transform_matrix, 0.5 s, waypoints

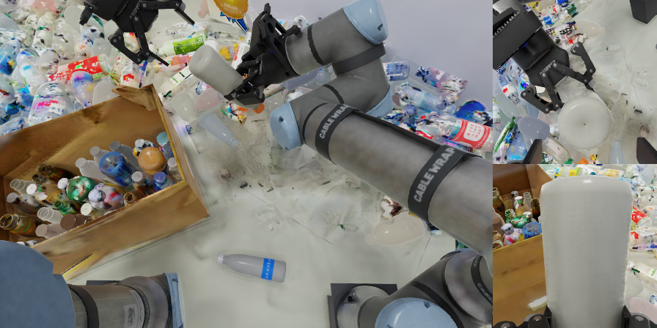R 494 25 435, 7 77 -64, 100 -9 0, 54. L 501 115 551, -5 -64 -76, -70 57 -43, 87. Camera 87 -17 961, 38 1 -93, 1 -100 0
right matrix: 0.059 0.996 0.072 0.494 0.636 -0.093 0.766 0.025 0.769 0.001 -0.639 0.435; gripper: 0.054
left matrix: -0.708 -0.704 -0.054 0.501 -0.514 0.567 -0.644 0.115 0.484 -0.428 -0.763 0.551; gripper: 0.087

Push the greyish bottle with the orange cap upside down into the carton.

right matrix: 0.058 0.996 0.072 0.494 0.636 -0.093 0.766 0.025 0.770 0.001 -0.639 0.435; gripper: 0.014
left matrix: -0.708 -0.704 -0.055 0.493 -0.514 0.566 -0.645 0.068 0.485 -0.428 -0.763 0.502
